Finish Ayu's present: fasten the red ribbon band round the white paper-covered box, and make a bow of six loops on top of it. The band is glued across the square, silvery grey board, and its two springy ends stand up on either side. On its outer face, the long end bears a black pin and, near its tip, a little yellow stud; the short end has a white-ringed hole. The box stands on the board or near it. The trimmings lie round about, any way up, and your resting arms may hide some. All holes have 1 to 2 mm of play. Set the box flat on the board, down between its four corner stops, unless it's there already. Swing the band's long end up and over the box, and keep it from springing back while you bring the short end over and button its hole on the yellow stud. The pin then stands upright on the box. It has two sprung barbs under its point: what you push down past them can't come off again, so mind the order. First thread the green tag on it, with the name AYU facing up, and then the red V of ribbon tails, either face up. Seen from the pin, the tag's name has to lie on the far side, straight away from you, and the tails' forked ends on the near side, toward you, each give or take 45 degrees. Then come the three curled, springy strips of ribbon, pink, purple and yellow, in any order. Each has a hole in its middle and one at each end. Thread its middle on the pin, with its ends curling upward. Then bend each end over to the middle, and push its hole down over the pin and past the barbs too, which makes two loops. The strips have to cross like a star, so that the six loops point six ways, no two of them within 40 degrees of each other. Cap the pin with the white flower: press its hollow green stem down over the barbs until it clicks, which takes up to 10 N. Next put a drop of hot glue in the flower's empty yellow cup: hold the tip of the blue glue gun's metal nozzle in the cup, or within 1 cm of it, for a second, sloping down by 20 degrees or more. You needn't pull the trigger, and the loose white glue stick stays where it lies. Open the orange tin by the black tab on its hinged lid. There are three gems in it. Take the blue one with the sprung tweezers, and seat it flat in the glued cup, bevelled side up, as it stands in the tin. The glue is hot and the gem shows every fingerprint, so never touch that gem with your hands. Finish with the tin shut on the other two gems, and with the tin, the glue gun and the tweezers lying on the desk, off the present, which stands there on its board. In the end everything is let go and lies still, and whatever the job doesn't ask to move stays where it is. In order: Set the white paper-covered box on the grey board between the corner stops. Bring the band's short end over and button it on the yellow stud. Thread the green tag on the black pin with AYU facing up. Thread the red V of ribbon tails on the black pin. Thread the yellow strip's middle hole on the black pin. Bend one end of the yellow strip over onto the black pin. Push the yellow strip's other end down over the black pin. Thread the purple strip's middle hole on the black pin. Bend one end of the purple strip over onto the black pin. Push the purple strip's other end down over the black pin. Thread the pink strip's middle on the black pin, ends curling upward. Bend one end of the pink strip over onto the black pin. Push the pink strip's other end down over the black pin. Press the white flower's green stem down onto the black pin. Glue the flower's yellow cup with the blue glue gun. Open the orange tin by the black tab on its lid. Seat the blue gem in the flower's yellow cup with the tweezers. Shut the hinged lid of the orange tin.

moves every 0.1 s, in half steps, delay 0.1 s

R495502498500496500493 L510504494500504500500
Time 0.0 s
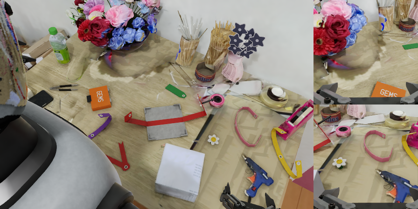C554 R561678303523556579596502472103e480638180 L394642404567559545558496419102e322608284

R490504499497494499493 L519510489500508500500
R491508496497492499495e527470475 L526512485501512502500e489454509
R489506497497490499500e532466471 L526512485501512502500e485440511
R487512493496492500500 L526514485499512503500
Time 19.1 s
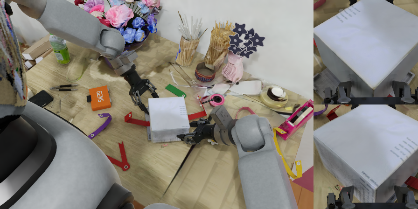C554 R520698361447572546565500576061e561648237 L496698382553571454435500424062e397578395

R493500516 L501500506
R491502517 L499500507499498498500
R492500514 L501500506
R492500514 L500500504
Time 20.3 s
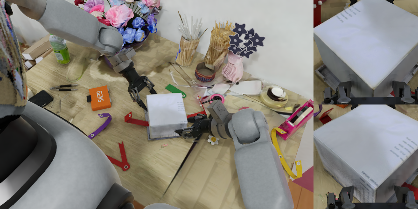C554 R518700367446571545565500576061e561649243 L494700388554571455436500423062e397580395

R493498511 L502500503
R492500514 L502500503499498498500
R493498511
R492498507 L501498497
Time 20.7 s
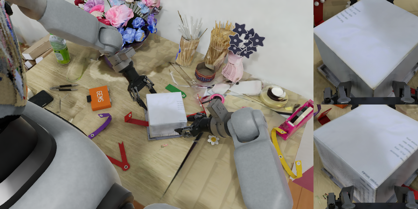C554 R518700368446571545564500576061e561648244 L494700389554571456436500423062e397580395

R493498504 L502496496
R493498504 L504496495e507494501
R493498504 L504498495e509494500
R493498504 L504498495
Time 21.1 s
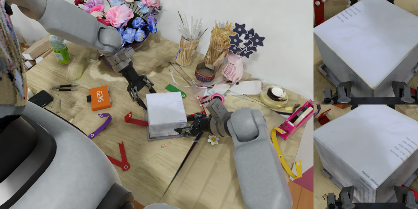C554 R518700368446571545564500576061e561649245 L494700389555571456437500423062e397580395

R493496504 L504496495
R494496506 L504496495
R494496506 L504496495
R494498506 L505498497
R495500507 L506500499
R495504507 L506502499
R494506506 L503506498
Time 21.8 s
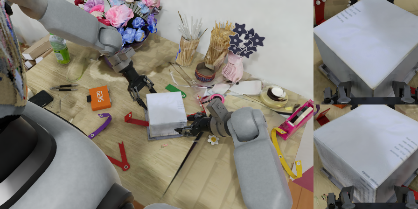C554 R518701369446571545564500576061e561649245 L494701389555571456437500423062e398580395

R493506504 L504506495
R493508504 L504506495
R493508504 L504506495
R493508504 L504506495
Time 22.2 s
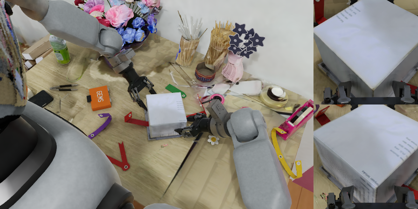C554 R518702369446571545564500577061e561649245 L494702389555571456437500422062e398581396

R495508503 L504502495
R495506503 L506498494
R494506501 L506498494e512496500
R494502501 L504498495
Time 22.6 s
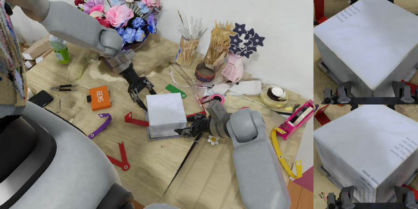C554 R518703369446571545564500577061e561649245 L494703390555571456437500422062e399581396

R495500503e504496507 L504498495
R493498504e504496507 L504498495
R495498503 L504498495
R495496503 L504498495
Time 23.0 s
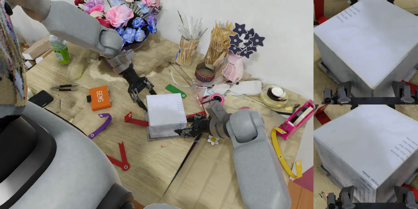C554 R518704369446571545564500577061e561649245 L494703390555571456437500423062e400581396

R495496503 L504498495
R495498503 L504498495
R495500503 L504500495
R495500503 L504500495
R493500504 L504500495
R502500496 L497500502
R511502487 L491502508
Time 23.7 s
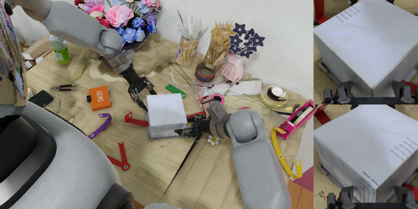C554 R518704369446571545564500577061e561648245 L494703390555571456437500423062e400581396

R514504488 L489502509
R517500486 L487502514
R522498483 L484502516
R529498482 L481502520
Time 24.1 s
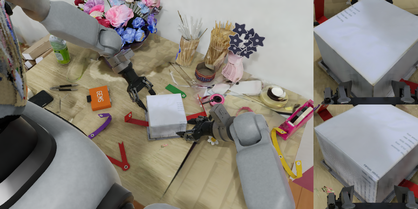C554 R521704366445570545564500577061e562647243 L493703390555570455436500423061e399581396

R527498482 L481502520
R526496481 L483502519e502494499
R522498483 L484502516e503494501
R525500495500500500483 L481500515
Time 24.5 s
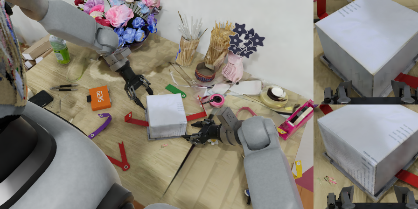C554 R526703362446571546564500577061e563645240 L490703393555570455436500423061e398581396

R526504506501498502483 L479496516
R535506513502500503488 L477496520
R532508512 L479496519
R534506511502502503500 L479496519
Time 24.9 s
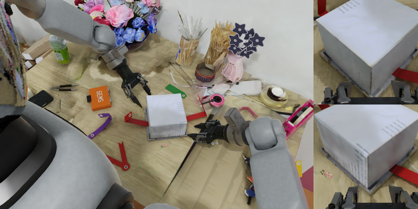C554 R531704363444569545563500578045e564645240 L487702395555570455436500423061e396580395

R532504512 L478496517
R531508515502502503476 L482498513500496500500
R527508519502502503476 L486496508500494500500
R528508521502502503483 L488496502500492500500
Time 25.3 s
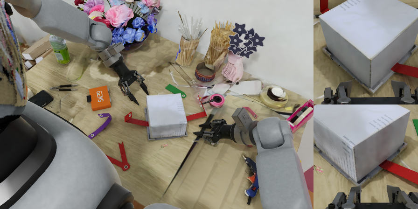C554 R535705365442567547563500578032e564645243 L484701397556570455437500422061e394579395

R528508521502500503495 L488496500499492498500
R527508519502500503500 L486498499499492498500
R525510520 L487496501500492500500
R524512518502502503500 L488494500500494500500
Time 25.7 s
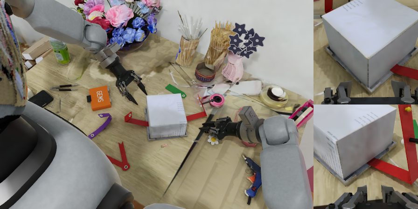C554 R541706370441565548562500578022e564646248 L483699396560569459442501418061e389578394

R521510516 L490496499499494498500
R522512515500500504478 L487498498499492498500
R521508520503500505478 L486496496500492500500
R523512521503502505487 L485492494500492500500
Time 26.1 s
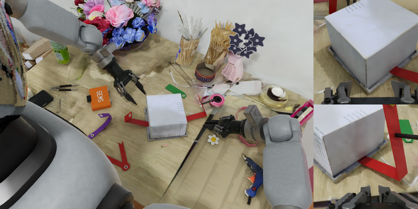C554 R544707373439563549562500578007e563646252 L482698396563568461446501416061e385577393

R521512520 L487492493499492498500
R522510522502500503500e505492534 L485494494499490498500
R522512522e504490535 L487494493499490498500
R521514513499502503500 L490496494499494498500
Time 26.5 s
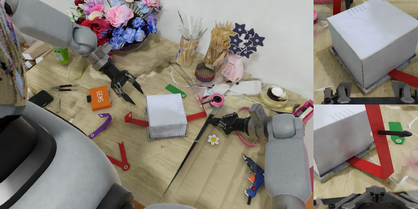C554 R548708377437560550562499579000e563646258 L480696395566566465452502413061e380576392

R502510515 L486494492499492498500
R488512519 L483490494499488498500
R481510522 L480490489498486497500
R481510520 L483490487498486497500
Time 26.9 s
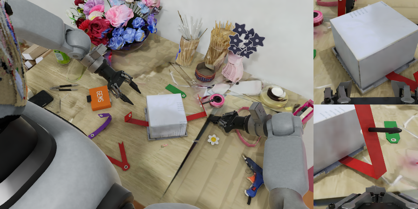C554 R547710381437559550562500578000e563646262 L478694393571564470459503409061e372575389

R481502515497500499500 L482494485498484497500
R479494512496500498500e506490503 L485492486498484497500
R477486513497500495500e509488500 L482494485497484495500
R487490505 L488496491498490497500
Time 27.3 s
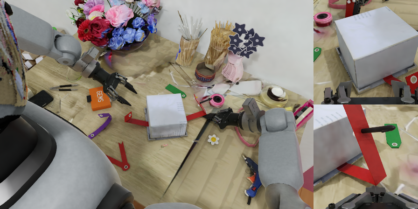C554 R543709384438561549563500578000e563645264 L475692391576561478471503404061e364576385

R488486500 L488500491499490498500
R491482496498500497500 L490498494501488497500
R487476498495500496500 L485500486498486497500
R487476498497500495500 L486500487496486498500e458518475
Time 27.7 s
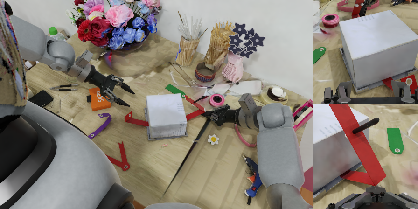C554 R540705384439563548562501578000e564644262 L473691389579559485479503402061e357577381

R486476499498500497500 L485498481498486497492e456520472
R484480495497500495500 L485498478500486496492
R480480497 L483498470498486497495
R481478499498500497500 L482498473496488498500
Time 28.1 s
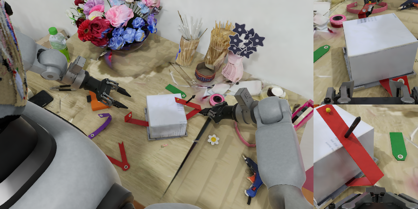C554 R537700384441565547562500578000e565643261 L470690386582556493489503401054e348581376

R480484497496500498500 L484498472496488498492
R480486497498500497500 L486500476499486498492
R480488497498500497500 L487500473499488498494
R482490496498500497500 L488500475498490497500
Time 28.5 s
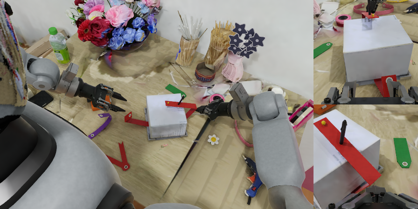C554 R533697383442567546562500578000e566642260 L468690381584555500499502400046e341584369

R484492495 L489500481498490497500
R486494496498500497500 L488502484499492498492
R489498497 L488502484500492500492
R487498498 L490500487499492498495
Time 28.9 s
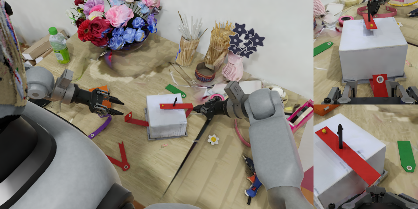C554 R530696383443569545562500578000e566642260 L466690378585553504504501400042e336587364

R490498499497500499500 L494500485499494498500
R491500496 L493502488500494500500
R492500498 L490504487498494501500
R490500499499500498500 L491504489
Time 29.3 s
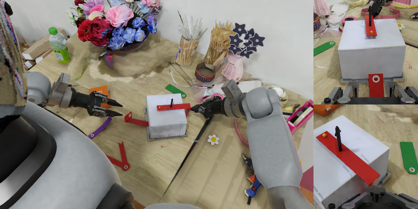C554 R529695383444570545562500578000e566642260 L465689376585552508509501400039e333589360

R490500499 L492504491499496498500
R490500499 L492504491
R492502498 L491506489498496501500
R495502498 L494504494
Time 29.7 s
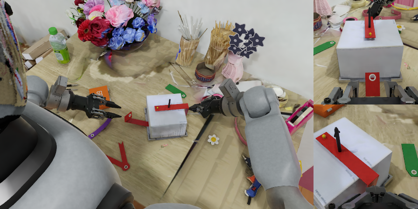C554 R527694383444570545562500578000e566642260 L464689374585551511512500401039e330591356

R495502498499500498500e505492502 L495502496
R492502498e505492502 L496504500
R492502498 Le502498503
R492500498497500499500
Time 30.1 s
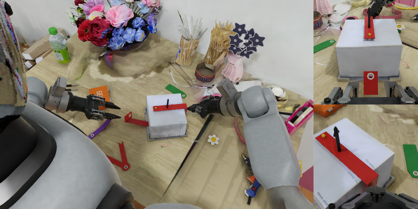C554 R526694382445571544562499578000e567641259 L464689373585551511512500401039e330591355

R492500498 L498504501
R489500497
R490500499
R493502499
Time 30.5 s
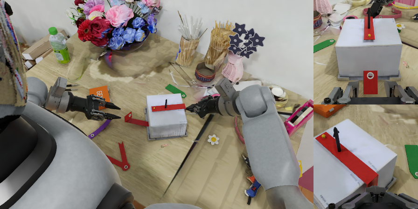C554 R524694382445571544562500578000e567641260 L464689373585552511512500401039e330591356

R496504500
R497504499
R497504499
hold
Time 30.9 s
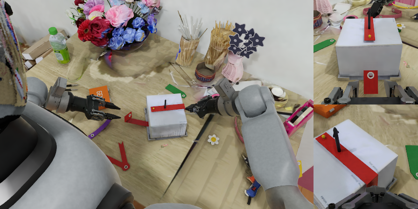C554 R524694382445571544562500578000e567641260 L464689373585552511512500401039e332590359

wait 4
L510506501
L520512503
L520520498
L512518498
L513516499
